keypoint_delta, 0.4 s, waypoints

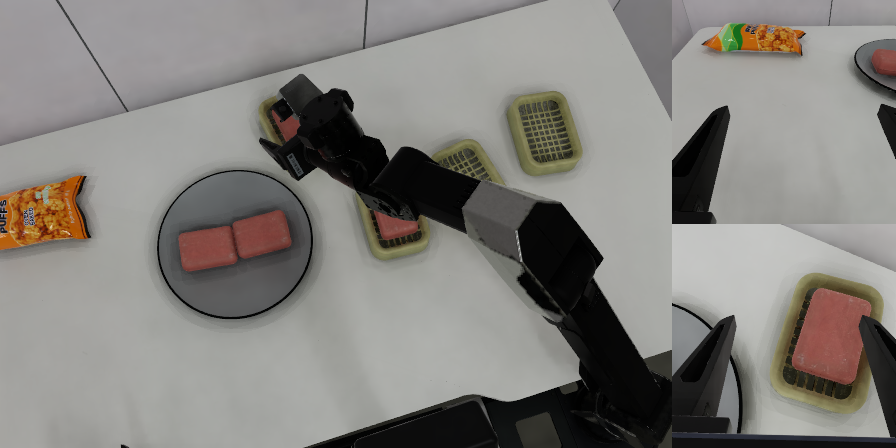R -67 804 417, -58 54 61, 72 1 69, 78. L -290 788 -33, -30 3 95, 95 -3 30, 96. Camera 905, 0 95 32, 100 0 0

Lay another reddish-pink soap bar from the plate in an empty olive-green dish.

R513509484494509374410514435
